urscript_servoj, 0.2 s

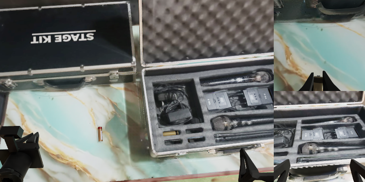R joints 37 -6 -8 128 -9 -24 4, 407 -288 161, 93 0 -37, 0 -100 -1, 89. L joints -24 17 5 -114 19 38 -5, 471 327 70, 78 3 -62, 1 -100 -3, 13. Camera 356 30 685, 39 -2 -92, -1 -100 1
servoj([0.6436, -0.1019, -0.1477, 2.2380, -0.1501, -0.4159, 0.0624]) # right
rq_move(2) # right
servoj([-0.4219, 0.2949, 0.0802, -1.9880, 0.3239, 0.6693, -0.0810]) # left
rq_move(218) # left

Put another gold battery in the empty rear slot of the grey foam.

servoj([-0.4329, 0.3540, -0.0247, -2.0442, 0.2943, 0.5938, -0.0475]) # left
rq_move(255) # left
